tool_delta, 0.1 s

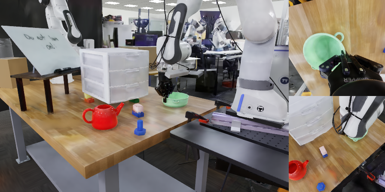R 119 327 1098, 5 100 3, -81 6 -58, 8. Camera 367, 0 27 96, 100 0 0

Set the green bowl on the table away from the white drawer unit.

R500500483500500500492
